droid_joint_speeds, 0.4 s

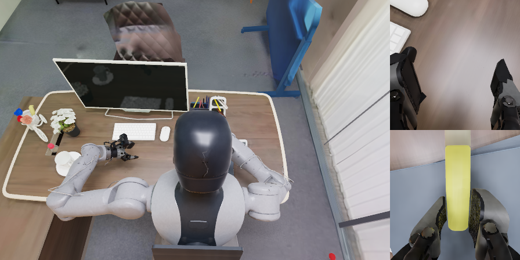R joints -56 -58 43 -110 -45 -22 77, 348 -34 114, 12 46 -88, 96 -27 -1, 24. L joints 97 -16 -79 -84 67 -56 27, 343 368 154, 33 -77 -54, -92 -40 1, 72. Camera -172 -1 1342, 49 2 -87, 2 -100 -1

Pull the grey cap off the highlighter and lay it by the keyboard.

[0.32, -0.37, -0.34, 0.44, -0.03, -0.17, -0.06, 1.00, -0.86, -0.13, 0.94, 0.35, 0.62, -0.01, 0.59, 0.46]
